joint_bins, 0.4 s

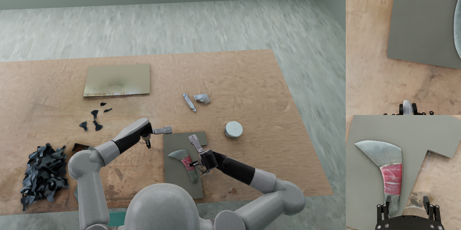R joints 71 67 -83 -125 142 47 -68, 336 -198 103, 21 7 -97, 34 -94 1, 68. L joints -90 17 113 -66 -39 54 -49, 501 100 46, 7 2 -100, -98 -18 -8, 19. Camera 80 -37 1216, 46 -3 -89, -7 -100 0

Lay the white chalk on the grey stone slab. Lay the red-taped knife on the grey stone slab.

128 128 128 128 128 128 128 255 138 75 114 178 99 148 135 0
